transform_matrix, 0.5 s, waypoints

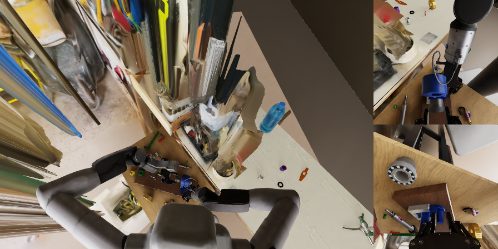R 268 24 -8, 23 43 -87, -89 46 -1, 22. L 313 80 101, -12 -62 -78, -98 20 0, 35. Camera 37 12 1202, 47 2 -88, 5 -100 1
right matrix: -0.396 -0.888 0.234 0.268 -0.776 0.460 0.432 0.024 -0.491 -0.011 -0.871 -0.008; gripper: 0.022
left matrix: -0.152 -0.981 -0.122 0.313 -0.762 0.195 -0.618 0.080 0.630 -0.001 -0.777 0.101; gripper: 0.035

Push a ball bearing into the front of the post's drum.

right matrix: -0.412 -0.884 0.222 0.265 -0.768 0.468 0.437 0.007 -0.490 0.009 -0.872 0.015; gripper: 0.021
left matrix: -0.154 -0.981 -0.122 0.313 -0.761 0.196 -0.618 0.080 0.630 -0.002 -0.776 0.101; gripper: 0.000
